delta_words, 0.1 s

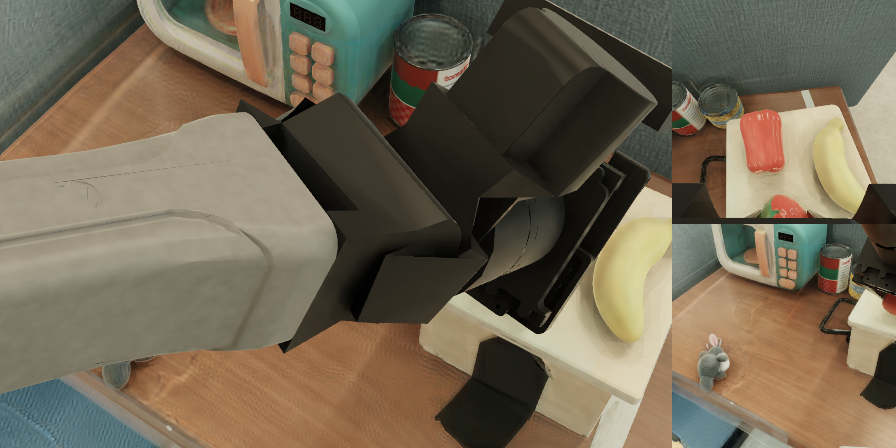R 110 465 288, 48 67 56, 75 1 -66, 35. Camera 597, 0 83 56, 100 0 0

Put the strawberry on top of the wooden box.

R right 1 down 3 away 1 cw 1 close 35
